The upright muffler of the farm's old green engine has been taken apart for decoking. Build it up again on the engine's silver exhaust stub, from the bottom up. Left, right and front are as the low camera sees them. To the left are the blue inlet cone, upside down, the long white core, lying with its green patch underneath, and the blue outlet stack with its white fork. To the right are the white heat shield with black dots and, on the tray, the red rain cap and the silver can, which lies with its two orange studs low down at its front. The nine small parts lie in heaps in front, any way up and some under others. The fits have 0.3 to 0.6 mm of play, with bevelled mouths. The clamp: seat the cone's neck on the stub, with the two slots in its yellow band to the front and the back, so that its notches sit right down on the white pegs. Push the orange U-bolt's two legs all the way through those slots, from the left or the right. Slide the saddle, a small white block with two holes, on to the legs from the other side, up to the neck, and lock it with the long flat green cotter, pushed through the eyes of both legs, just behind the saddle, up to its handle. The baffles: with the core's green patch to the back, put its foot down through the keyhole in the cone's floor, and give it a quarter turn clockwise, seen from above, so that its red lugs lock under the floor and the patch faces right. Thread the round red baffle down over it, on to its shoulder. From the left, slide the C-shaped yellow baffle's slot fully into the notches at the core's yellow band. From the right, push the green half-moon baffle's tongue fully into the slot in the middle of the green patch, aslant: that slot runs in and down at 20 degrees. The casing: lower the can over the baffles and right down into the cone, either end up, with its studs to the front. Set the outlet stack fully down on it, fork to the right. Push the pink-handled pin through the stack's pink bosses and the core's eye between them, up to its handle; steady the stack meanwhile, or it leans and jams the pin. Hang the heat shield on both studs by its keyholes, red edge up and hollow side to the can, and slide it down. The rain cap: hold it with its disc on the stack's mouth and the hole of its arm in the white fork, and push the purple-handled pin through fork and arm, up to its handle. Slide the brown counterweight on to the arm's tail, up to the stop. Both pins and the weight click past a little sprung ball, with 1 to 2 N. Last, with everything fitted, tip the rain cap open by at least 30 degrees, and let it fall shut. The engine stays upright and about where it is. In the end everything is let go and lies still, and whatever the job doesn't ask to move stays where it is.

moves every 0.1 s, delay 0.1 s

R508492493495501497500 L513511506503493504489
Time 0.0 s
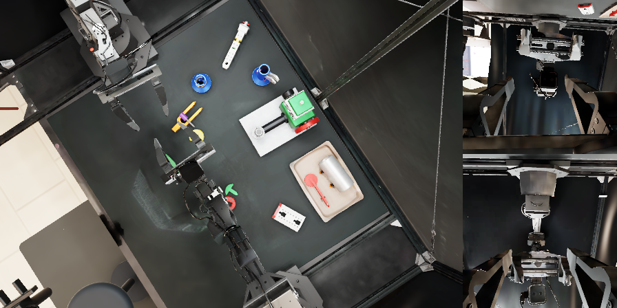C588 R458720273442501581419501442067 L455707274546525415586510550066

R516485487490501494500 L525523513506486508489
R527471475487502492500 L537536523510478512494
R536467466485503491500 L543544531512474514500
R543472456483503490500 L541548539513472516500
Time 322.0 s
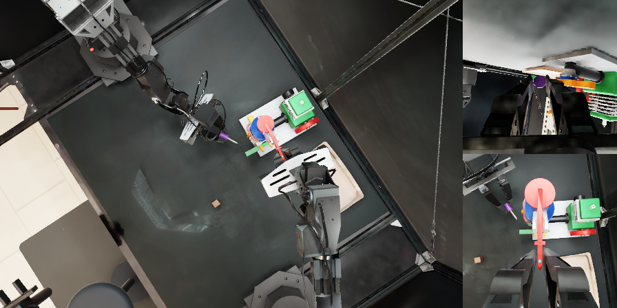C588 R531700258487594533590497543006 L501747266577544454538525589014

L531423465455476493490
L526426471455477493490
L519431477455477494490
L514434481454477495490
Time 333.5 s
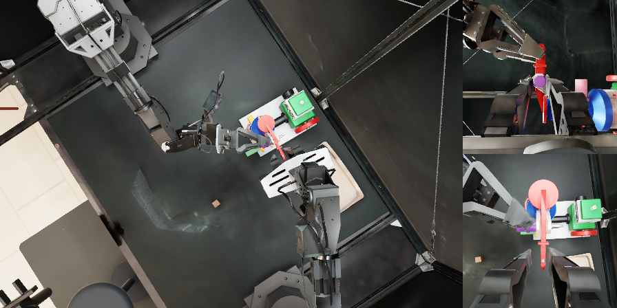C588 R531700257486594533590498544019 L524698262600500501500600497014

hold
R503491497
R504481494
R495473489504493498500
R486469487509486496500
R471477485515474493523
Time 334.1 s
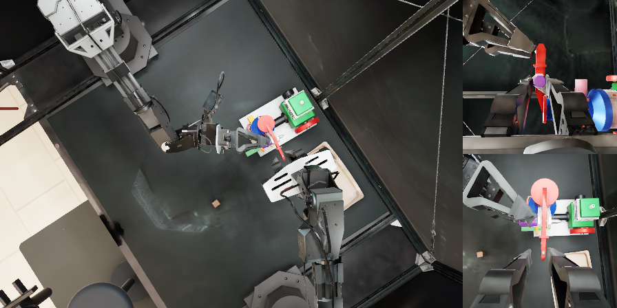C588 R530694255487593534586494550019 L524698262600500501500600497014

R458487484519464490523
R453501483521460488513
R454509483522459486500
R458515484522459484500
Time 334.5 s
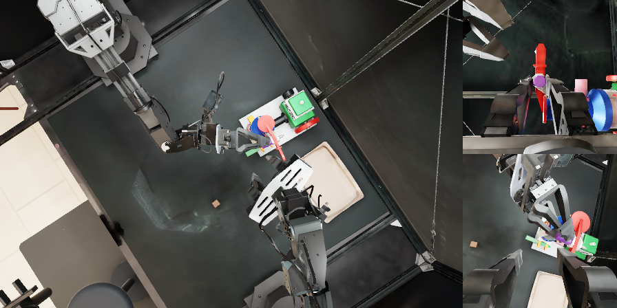C588 R517691250481587546557471577042 L524698262600500501500600497014

R461518484523460483500
R463522484523460482500
R465525484523460482500
R468530485523461480500
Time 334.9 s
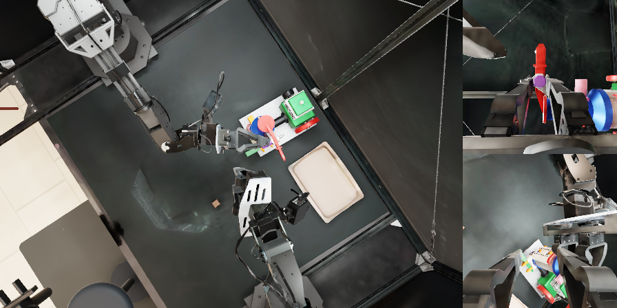C588 R501698245471576558497439579042 L524698262600500501500600497014

R470533485524462479500
R473537485524463478500
R475540484524464477500
R480544484524464476500
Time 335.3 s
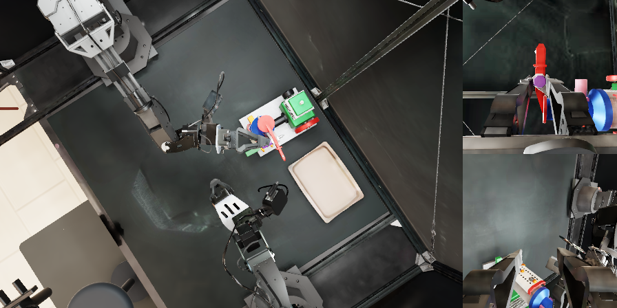C588 R491711239462568563447429546042 L524698262600500501500600497014

R482547483524464475500
R487550484524466474500
R489555482523466473500
R494559479522466472500
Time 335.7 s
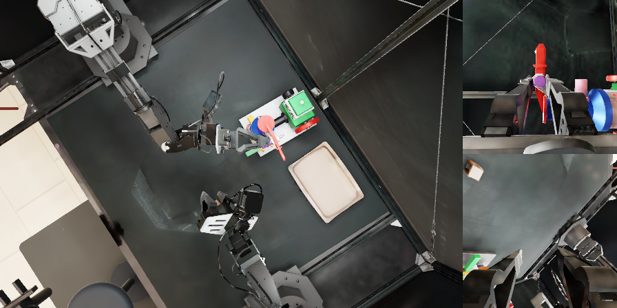C588 R486727233456563564416447494042 L524698262600500501500600497014

R499561478522467472500
R505559478520469472500
R509558477518470473500
R509545481512479480500
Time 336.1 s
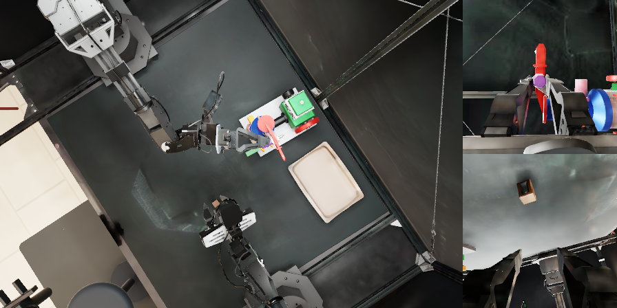C588 R487747225453563562415486449042 L524698262600500501500600497014

R508533486507487487500
R505519492502494494500
R503511496
R502507497
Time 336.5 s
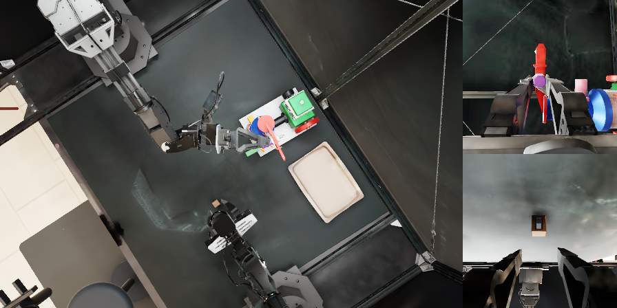C588 R488754222452564561421500438042 L524698262600500501500600497014

R502506498
R502505498
R502505498
R502504498
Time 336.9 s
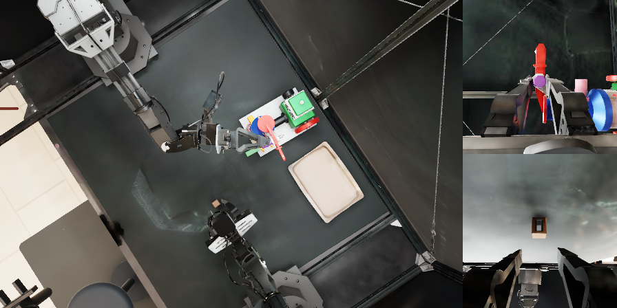C588 R488755221452564560421499438042 L524698262600500501500600497014

R501503499
hold
hold
hold
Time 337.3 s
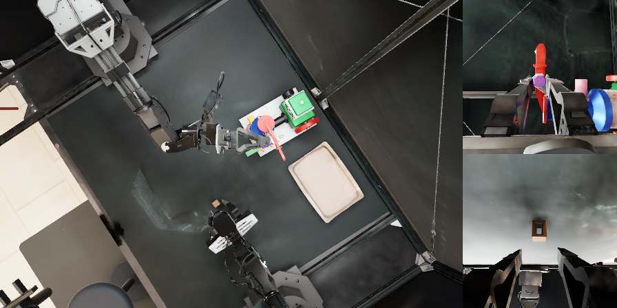C588 R489755221453564560421499439042 L524698262600500501500600497014

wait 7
R500506502
R499512503501501500500
R498510503
R498509503
R497509502
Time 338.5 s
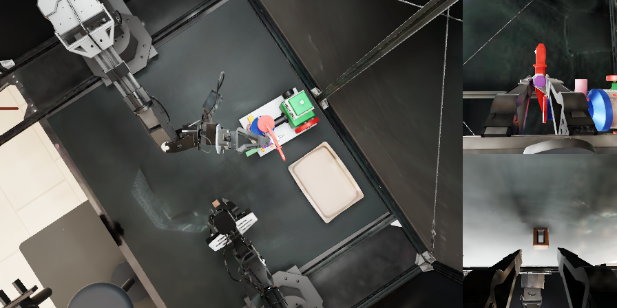C588 R489759222453564561420498440042 L524698262600500501500600497014

R497509502
R497506502
R497504503
R497504503
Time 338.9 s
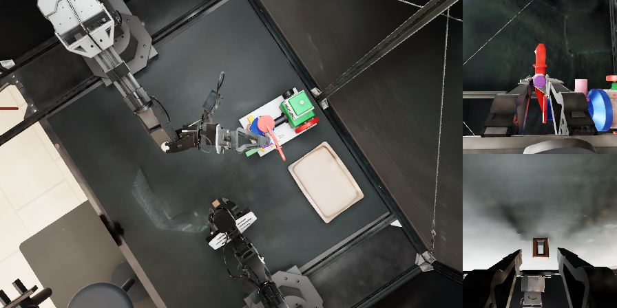C588 R488763222454565560420498440042 L524698262600500501500600497014

R497505504
R497503505
R497501505
R496499505
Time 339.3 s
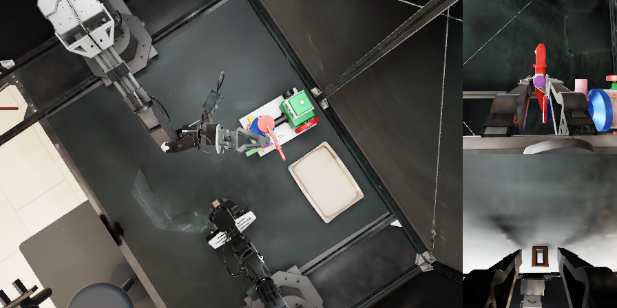C588 R488765222453565560420498440042 L524698262600500501500600497014

R497498504
R497498503
R498498503
R498498503
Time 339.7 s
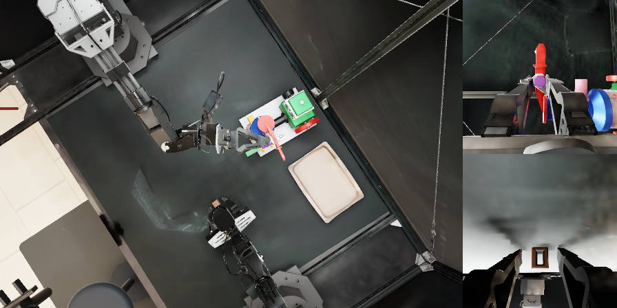C588 R488765222453565560420498440042 L524698262600500501500600497014

R498498503
R498498502
R499498502
hold
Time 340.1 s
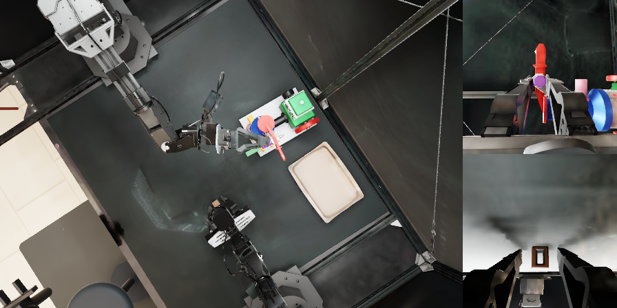C588 R487765223453564561420499440042 L524698262600500501500600497014

R500499501501500500460
R500500500500500500460
R500500500500500500473
R500500500500500500482
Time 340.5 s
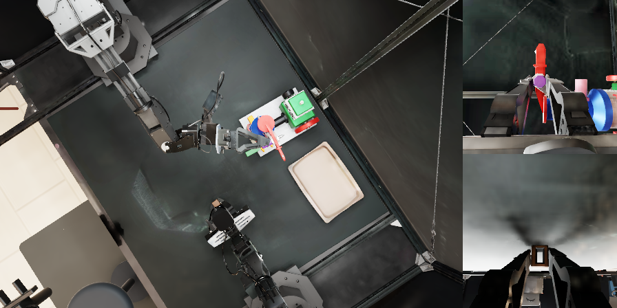C588 R487765223453564561421499439020 L524698262600500501500600497014

R500500500500501500482
R500500500500501500482
hold
hold
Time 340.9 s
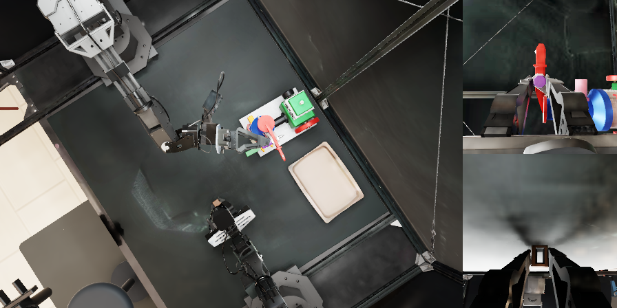C588 R488765223454564561420499440020 L524698262600500501500600497014

hold
hold
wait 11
R500492499
R499484499
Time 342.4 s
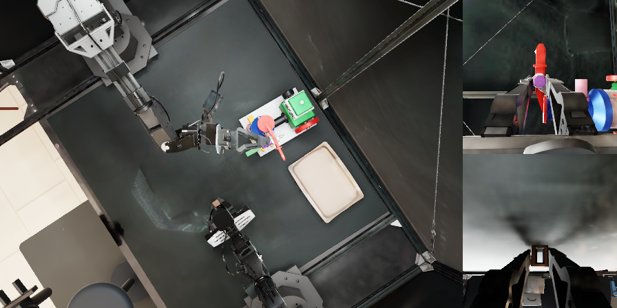C588 R488765223454564561420499440020 L524697262600500501500600497014

R502473503
R505466507502501501490
R517458517504506501490
R529454525505511500490
